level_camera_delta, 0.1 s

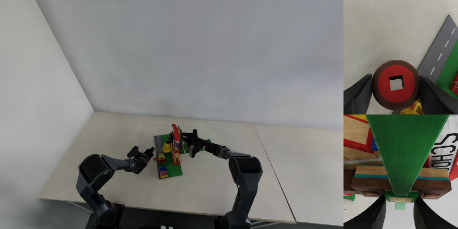R 105 726 504, -80 19 56, -5 -97 26, 30. L -133 845 422, 6 82 57, 63 -47 62, 51. Camera 906, 2 72 69, 100 -3 0

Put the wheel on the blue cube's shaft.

R502501501500501500489 L526483508496496476459
